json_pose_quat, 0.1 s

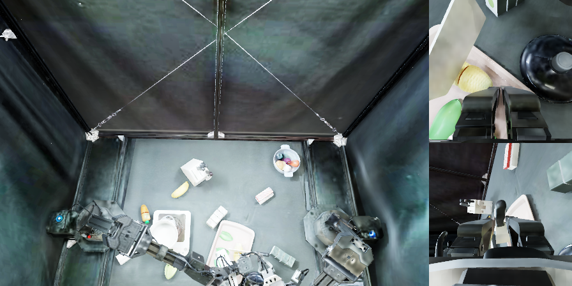R -113 -168 107, 90 28 -32, -24 -29 -93, 14. L -149 -93 20, 19 -53 -83, -94 -34 0, 0. Camera -228 13 1254, 45 -1 -89, 2 -100 1
{"right": {"position": [-0.113, -0.168, 0.107], "rotation": [0.431, -0.701, 0.411, -0.392], "gripper": 0.014}, "left": {"position": [-0.149, -0.093, 0.020], "rotation": [0.168, 0.781, -0.551, 0.239], "gripper": 0.000}}

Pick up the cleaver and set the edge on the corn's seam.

{"right": {"position": [-0.121, -0.167, 0.102], "rotation": [0.431, -0.703, 0.404, -0.396], "gripper": 0.000}, "left": {"position": [-0.145, -0.094, 0.024], "rotation": [0.168, 0.781, -0.551, 0.241]}}
